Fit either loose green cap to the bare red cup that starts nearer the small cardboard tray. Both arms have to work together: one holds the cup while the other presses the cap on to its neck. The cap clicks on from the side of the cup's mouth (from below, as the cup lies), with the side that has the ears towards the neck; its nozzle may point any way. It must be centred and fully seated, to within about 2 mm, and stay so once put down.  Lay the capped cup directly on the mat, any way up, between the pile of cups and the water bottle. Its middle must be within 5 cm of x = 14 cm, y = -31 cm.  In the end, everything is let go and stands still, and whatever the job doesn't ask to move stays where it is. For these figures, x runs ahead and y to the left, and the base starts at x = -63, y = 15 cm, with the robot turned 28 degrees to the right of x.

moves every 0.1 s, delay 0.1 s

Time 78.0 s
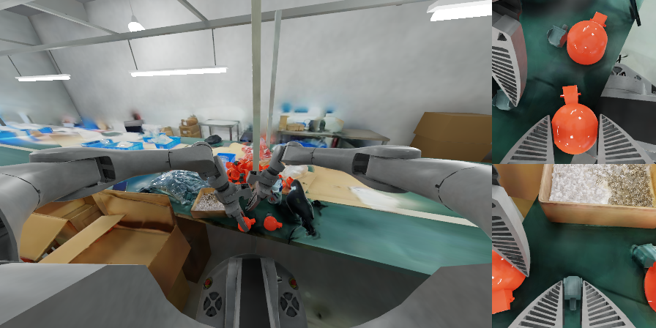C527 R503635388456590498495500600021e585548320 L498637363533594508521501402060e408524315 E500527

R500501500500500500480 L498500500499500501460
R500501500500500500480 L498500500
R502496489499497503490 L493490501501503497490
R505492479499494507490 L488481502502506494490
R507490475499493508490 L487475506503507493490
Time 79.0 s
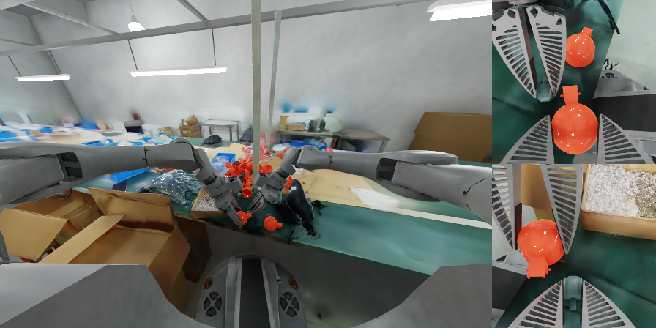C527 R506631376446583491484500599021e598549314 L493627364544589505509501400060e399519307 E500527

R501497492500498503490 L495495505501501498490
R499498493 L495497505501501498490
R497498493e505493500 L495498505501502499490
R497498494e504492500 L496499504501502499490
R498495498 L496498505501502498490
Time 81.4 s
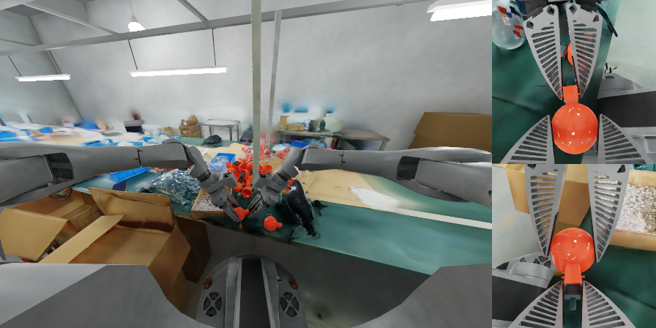C526 R503626369443582494487498599021e605545310 L491625367549587505504503400060e397518305 E500527

R498492501
R498493501
R499496501
R500497501
R499497501
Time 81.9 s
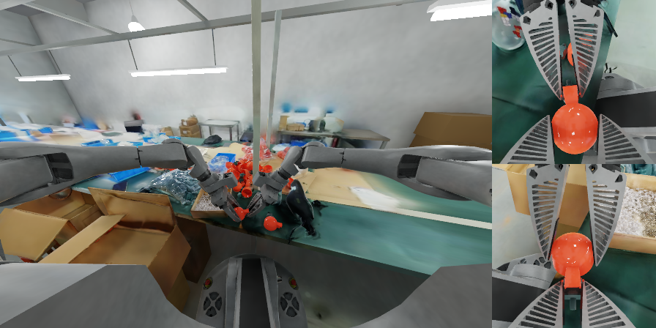C526 R503624369443582494487498599021e605544310 L491624367549587505504503400060e397518305 E500527

R499497501
R499497501
R499497501
R499497501
R499498501501500501517
R499498501501500501517
R499499500500500500516
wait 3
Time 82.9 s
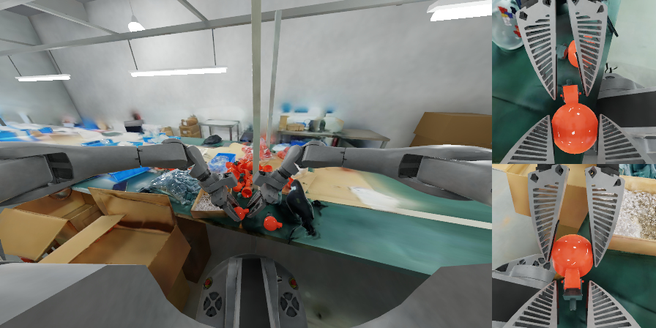C526 R502623369443582495487497599037e606544310 L491624367549587505505503400060e396518305 E500527

hold
R509489501 L500493500
R518477502 L500486500
R522470504 L501481499
R514480504 L502486498
R513482504 L506490513500498499490
R515478502 L510491527499495499490
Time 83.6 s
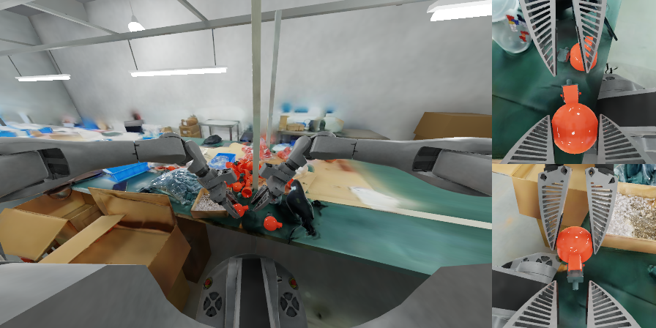C526 R509614370443582494487498599037e610539308 L490620368549587506506503400060e397516305 E500527

R518473503 L513491533499494499490
R512481502501502500500 L514491533500494500490
R506489500501504500500 L514490534500493500490
R503494498500504500500 L514490533500494499490
R503494499500504500500 L518494531500494499490
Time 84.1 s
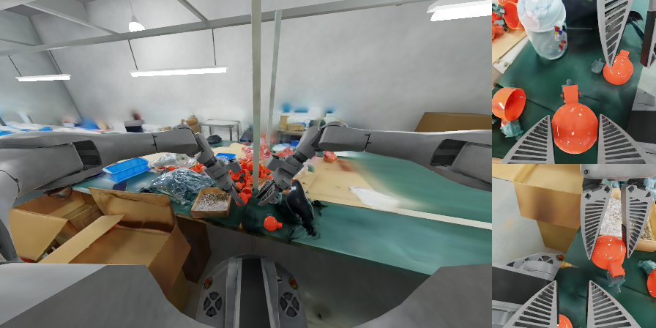C526 R515605369443582496490497599037e614536306 L495616385548587511517503402060e405515313 E500527

R503493499501504500500 L523497530500494499490
R503493499501504500500 L525499528499495500490
R503494499500504500500 L527502524499496500490
R503494499500504500500 L531503523500496499490e532510516
R503494498501503500500 L531504523500495499490e534511514
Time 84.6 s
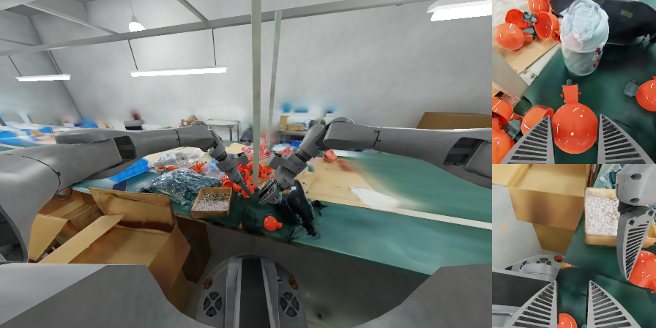C526 R516603368443582500496497600037e616534304 L503615399547587515527503404060e418516321 E500527

R503494498501503500500 L529511520499495500490
R503493499500504500500 L530511521499496500490
R504493499500504500500 L530510521500496500490
R504493499501504500500 L524518512
R503494498501504500500 L516523505
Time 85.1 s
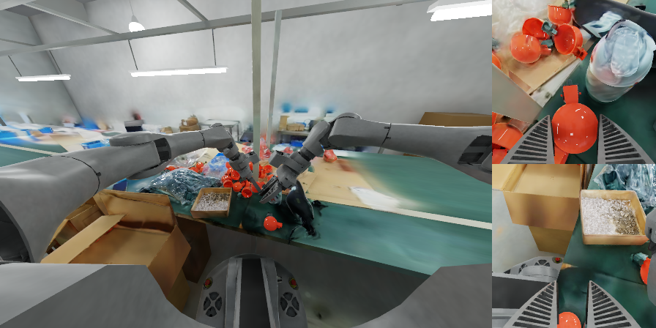C526 R517599367443582504503497600037e619533301 L516620413545587520536503407059e437520327 E500527

R503494498500504500500 L509524501
R502497500 L507513499
R502497501 L505511498
R501497500501502500500 L504512499
R501497500 L504513499
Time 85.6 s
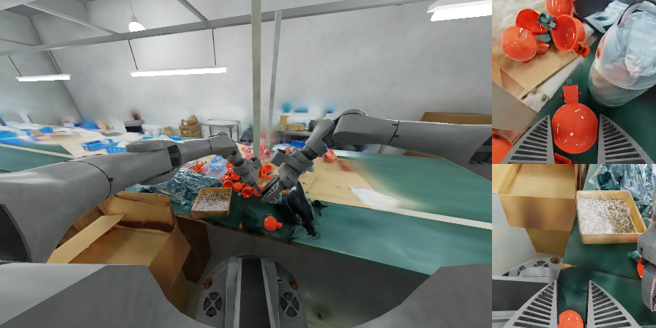C526 R518597366443582507507497600037e620532300 L519628414545587520536503407059e443524328 E500527

R502498500 L504510499
R501498500500501500500 L504508499
R501497500 L503507499
R501498501500502500500 L503507499
R501498500 L503507499
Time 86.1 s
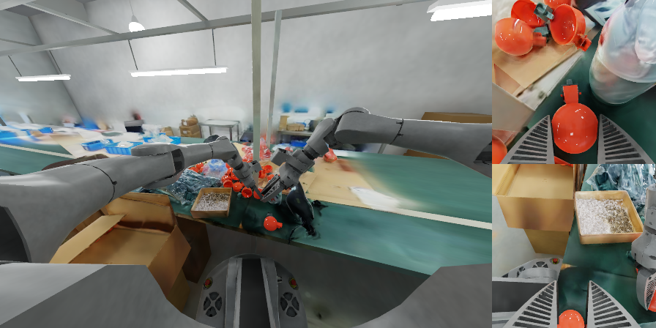C526 R518596366443582508509497600037e621531299 L519633414545587520536503407059e445526328 E500527

R501498500 L504507499
L503504499
L503501499
L503500499
L503500499
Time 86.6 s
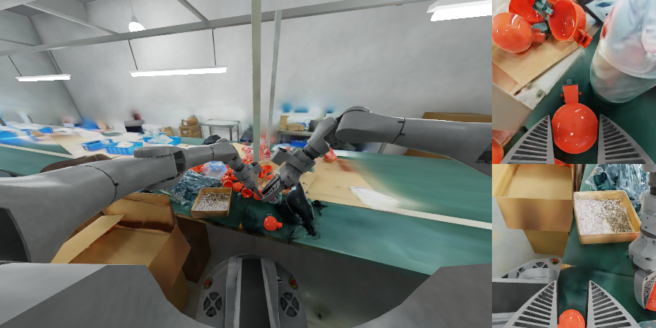C526 R518596366443582508510497599037e621531299 L519635414545587520537503407059e446527328 E500527

L503500499
L503500499
L503500498
L503500498
L502500499
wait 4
L501500499499500499515
L501500499499500499515
L501500500500500500514
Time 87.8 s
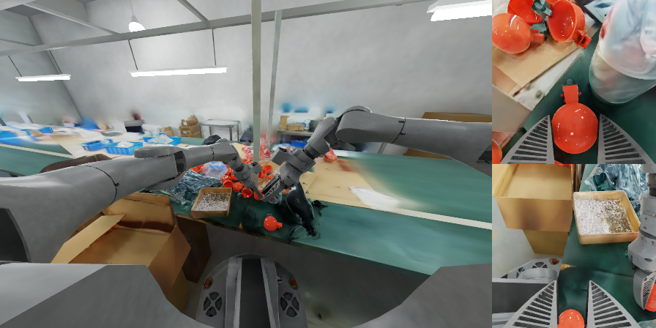C526 R518595366443582508510497599037e621531299 L519635414545587520536502407065e446527328 E500527

hold
hold
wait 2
L498488498
L496476497
L491458499
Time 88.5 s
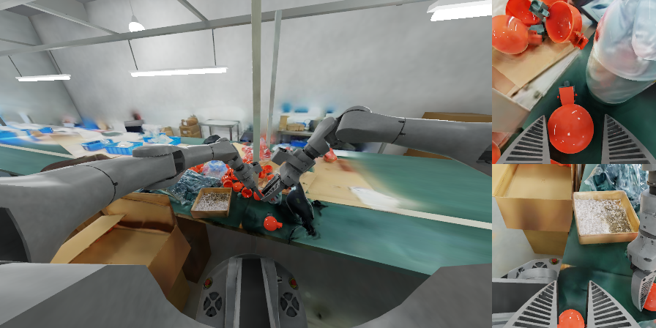C526 R518595366443582508510497599037e621531299 L520633413545587519536502407072e444526328 E500527

L489448499
L488443499
L488442498
L492464500
L496486501
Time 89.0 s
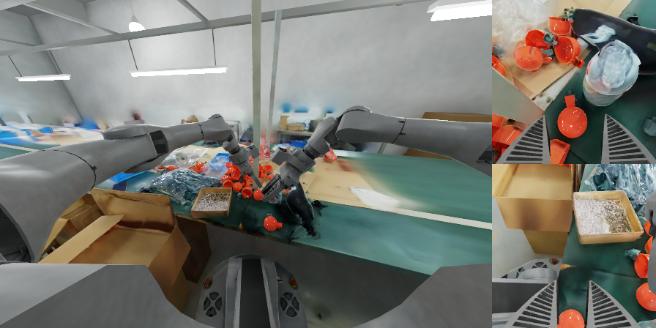C526 R518595366443582508510497599037e621531299 L515609412545587520536503407072e434515327 E500527

L499497499
hold
hold
hold
hold
hold
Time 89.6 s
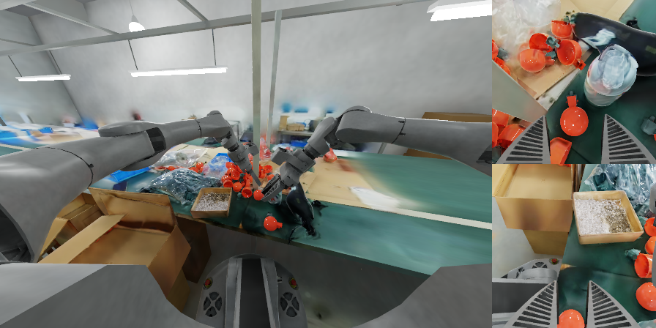C526 R518595366443582508510497599037e621531299 L514607412545587520536503407072e433513326 E500527

hold
hold
hold
hold
hold
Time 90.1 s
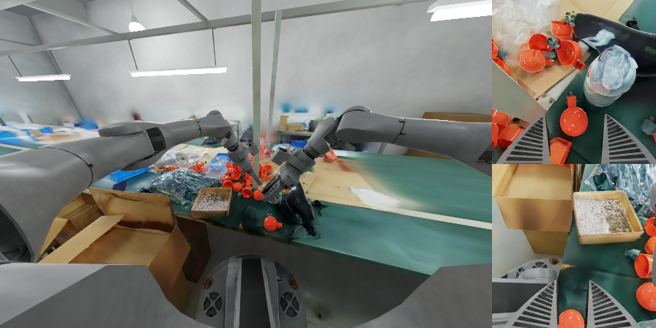C526 R518595366443582508511497599037e621531299 L514607412545587520536502407072e433513326 E500527

hold
hold
hold
hold
hold
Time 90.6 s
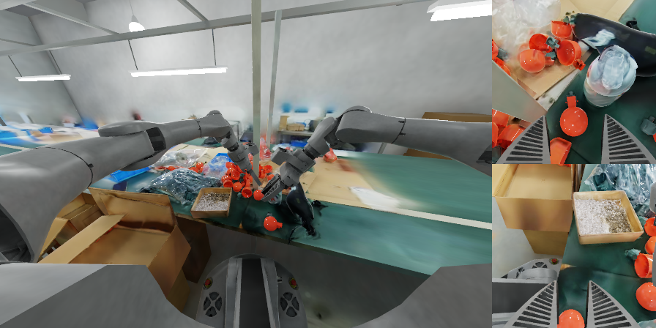C526 R518595366443582508511497599037e621531299 L514607411545587520536502407072e433513326 E500527

done
